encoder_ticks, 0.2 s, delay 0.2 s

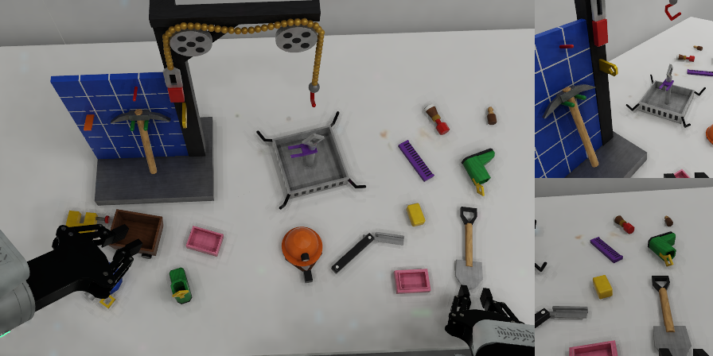R joints -36 117 36 89 -78 -36 -85, 248 -220 33, 75 -15 -64, -20 -98 -1, 21. L joints -49 -67 38 -91 87 60 12, 313 203 140, 53 -61 -59, -76 -65 0, 17. Camera 102 53 794, 39 -2 -92, -6 -100 0
1639,3383,2459,3063,1158,1643,1080,21,1491,1283,2475,1016,3033,2728,2189,17

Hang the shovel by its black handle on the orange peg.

1682,3394,2493,3056,1221,1650,1031,21,1491,1282,2475,1017,3033,2728,2189,17
